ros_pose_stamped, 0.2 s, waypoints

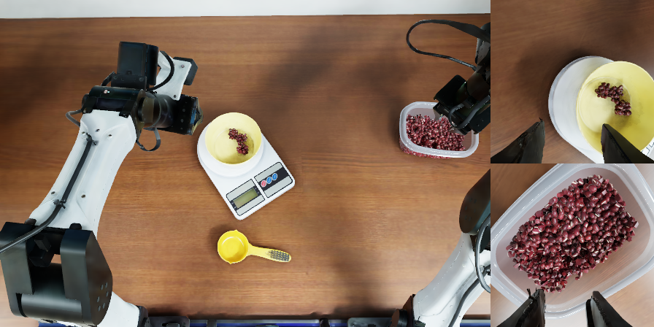R 405 -360 124, 4 -1 -100, -74 -67 -2, 25. L 404 151 164, 38 -36 -85, -31 -92 25, 41. Camera 29 35 908, 34 1 -94, 0 -100 -1
right_pose: {position: {x: 0.4053, y: -0.3605, z: 0.1242}, orientation: {x: -0.913, y: 0.408, z: -0.020, w: 0.002}}
right_gripper: {position: 0.0252}
left_pose: {position: {x: 0.4038, y: 0.1511, z: 0.1637}, orientation: {x: 0.954, y: -0.125, z: 0.219, w: 0.161}}
left_gripper: {position: 0.0414}

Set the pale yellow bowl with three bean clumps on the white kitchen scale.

right_pose: {position: {x: 0.4051, y: -0.3605, z: 0.1241}, orientation: {x: -0.913, y: 0.408, z: -0.019, w: 0.001}}
right_gripper: {position: 0.0259}
left_pose: {position: {x: 0.4017, y: 0.1749, z: 0.1745}, orientation: {x: 0.951, y: -0.137, z: 0.221, w: 0.167}}
left_gripper: {position: 0.0421}
